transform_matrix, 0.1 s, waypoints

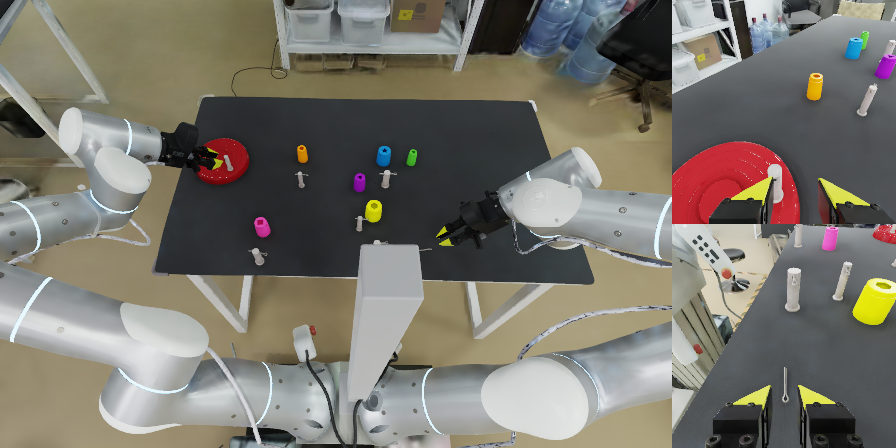R 404 -255 53, -14 69 -71, 98 20 0, 18. L 615 392 111, 39 -59 -71, -83 -55 0, 31. Camera -85 8 969, 50 3 -87, 4 -100 -1
right matrix: -0.140 0.981 -0.137 0.404 0.695 0.196 0.692 -0.255 0.705 0.002 -0.709 0.053; gripper: 0.018
left matrix: 0.392 -0.835 0.387 0.615 -0.590 -0.551 -0.590 0.392 0.706 0.003 -0.708 0.111; gripper: 0.031

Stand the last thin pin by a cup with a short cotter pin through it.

right matrix: -0.130 0.983 -0.127 0.404 0.697 0.181 0.694 -0.258 0.705 0.002 -0.709 0.051
left matrix: 0.394 -0.832 0.391 0.618 -0.591 -0.555 -0.585 0.398 0.704 -0.001 -0.711 0.110; gripper: 0.030
